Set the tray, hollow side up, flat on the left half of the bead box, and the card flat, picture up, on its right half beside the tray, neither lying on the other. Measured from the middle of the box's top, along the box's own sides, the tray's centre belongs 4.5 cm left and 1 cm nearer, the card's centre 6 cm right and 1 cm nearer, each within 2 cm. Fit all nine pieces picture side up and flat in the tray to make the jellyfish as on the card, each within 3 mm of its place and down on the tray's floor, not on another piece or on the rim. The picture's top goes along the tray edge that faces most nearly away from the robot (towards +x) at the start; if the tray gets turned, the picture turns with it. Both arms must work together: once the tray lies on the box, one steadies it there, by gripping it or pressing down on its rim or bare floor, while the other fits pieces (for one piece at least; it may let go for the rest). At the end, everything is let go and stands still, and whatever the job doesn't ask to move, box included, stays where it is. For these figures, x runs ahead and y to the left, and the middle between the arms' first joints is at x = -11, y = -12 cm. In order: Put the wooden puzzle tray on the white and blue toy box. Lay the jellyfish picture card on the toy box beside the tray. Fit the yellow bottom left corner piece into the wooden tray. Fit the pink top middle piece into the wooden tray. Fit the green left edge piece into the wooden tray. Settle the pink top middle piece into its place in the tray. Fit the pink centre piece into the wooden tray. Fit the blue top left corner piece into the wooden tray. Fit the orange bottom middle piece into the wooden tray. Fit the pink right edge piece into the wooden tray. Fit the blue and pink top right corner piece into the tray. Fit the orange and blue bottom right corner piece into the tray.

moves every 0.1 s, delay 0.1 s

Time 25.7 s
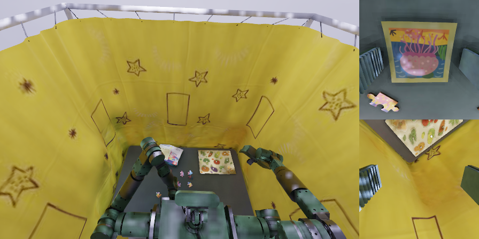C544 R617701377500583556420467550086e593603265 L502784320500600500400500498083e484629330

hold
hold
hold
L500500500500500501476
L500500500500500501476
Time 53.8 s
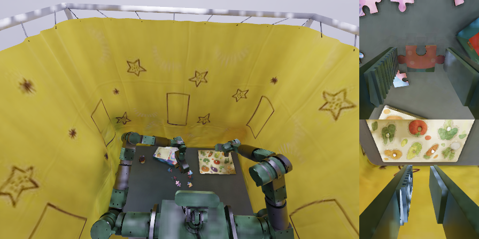C544 R591730404501591542400500502018e590608311 L513771387500600499447501585049e446653370

L467491547500456500500
L470494542500461500500
L474495536500466501500
L483496525500477501500
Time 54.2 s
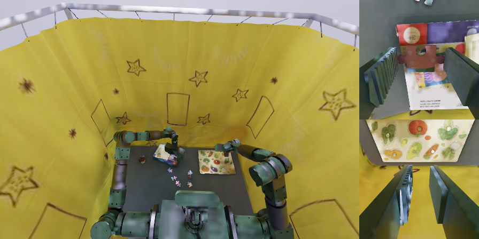C544 R591730404501591542400500502018e590608311 L501768405500600500410500543049e440650369

L490498514500487500500
L495499506500494500500
L498499502
hold
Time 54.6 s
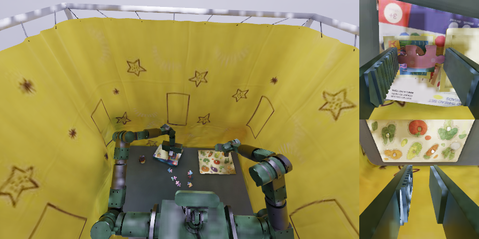C544 R591730404501591542400500502018e590608311 L496767412499600500402499520049e440650370

hold
L499501499e502499500
L497504499498500501500e507498499
L493507500496500502500e515498498
L490509500496500502500e520496496
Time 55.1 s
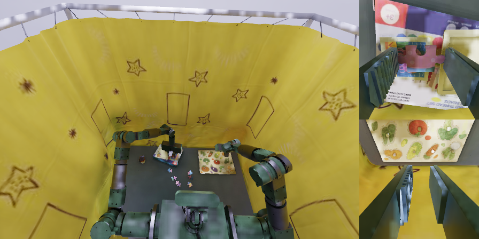C544 R591730404501591542400500502018e590608311 L494768412499600497402499519049e442650369

L489507503496500501500e524495494
L488505509497499501500e528496493
L487502515e529497492
L488498520501499499500e529497492
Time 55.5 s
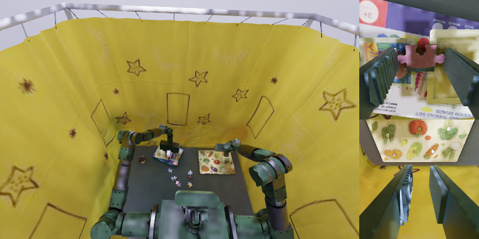C544 R591730404501591542400500502018e590608311 L489771415497600492402499519049e452648367

L489494524503499498500e527498491
L490491526504499499500e525499492
L492490525505500499500e521500493
L494491520505500499500e515499494
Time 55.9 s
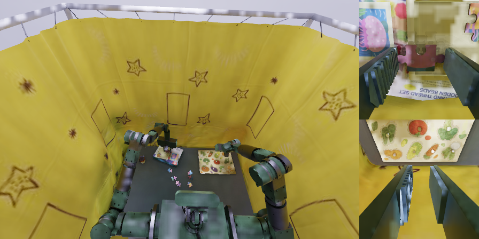C544 R591730404501591542400500502018e590608311 L485769424499600495402500518049e462648363

L497493512503500500500e508499496
L499497504e503500499
hold
hold
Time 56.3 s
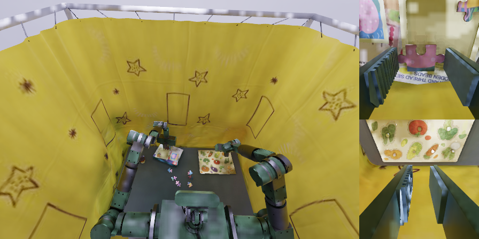C544 R591730404501591542400500502018e590608311 L484767429500600500402500518049e466648362

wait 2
L496504501
L492509501
L490510501
L490512500e486502507
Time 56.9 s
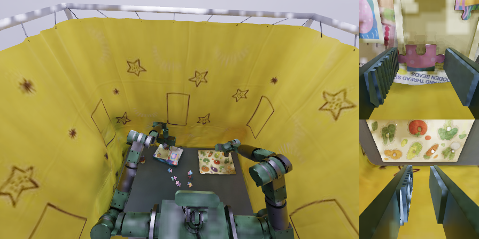C544 R591730404501591542400500502018e590608311 L482768430500600500402500519049e465648362

L493509500e486502506
L495506499
L496505499
L497504500
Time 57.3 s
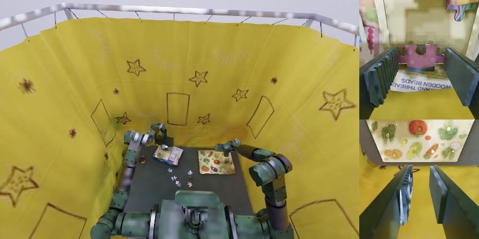C544 R591730404501591542400500502018e590608311 L479771430500600500402500519049e462649365

L498502500
hold
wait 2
L498504500500501499500
L495506501500502499500
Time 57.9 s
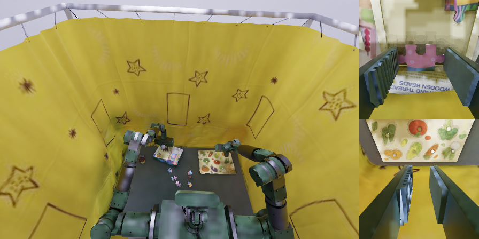C544 R591730404501591542400500502018e590608311 L478772430500600500402500519049e461650365

L495506500
L496505500
L498503500
hold
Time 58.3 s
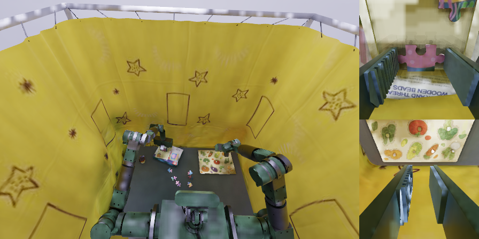C544 R591730404501591542400500502018e590608311 L477774430501600500402501520049e459650366

hold
hold
L500500500500500500514
L500500500500500500508
hold
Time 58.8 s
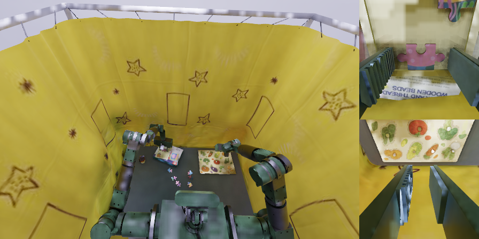C544 R591730404501591542400500502018e590608311 L477775430501600500402501520058e459650366

hold
hold
hold
L503493500
L505486500500498500500
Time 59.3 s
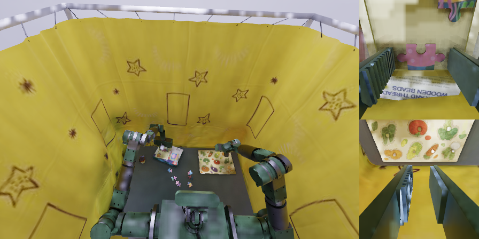C544 R591730404501591542400500502018e590608311 L477775430501600500402501520057e460650365

L516484486500493500500
L526484471500489500500
L527491453501487501500
L525498441501485501500
